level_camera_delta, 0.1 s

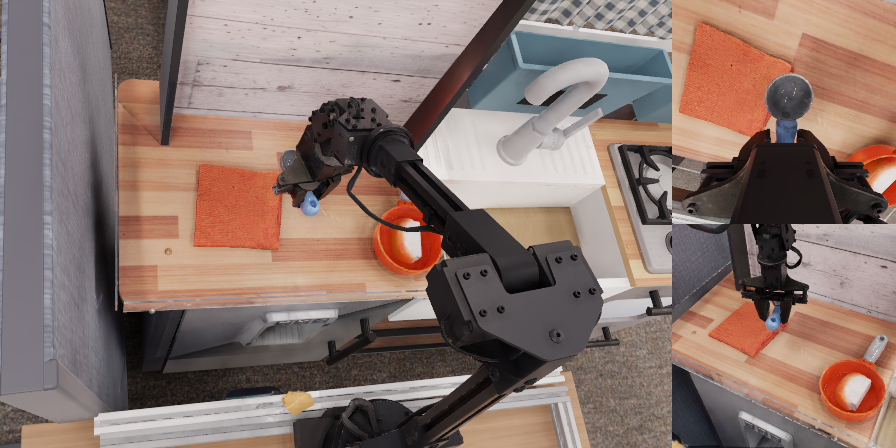R 171 628 318, 0 100 -2, 90 1 44, 21. Camera 700, 29 87 39, 95 -31 0

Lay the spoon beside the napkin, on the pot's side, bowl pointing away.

R527508496501528500484
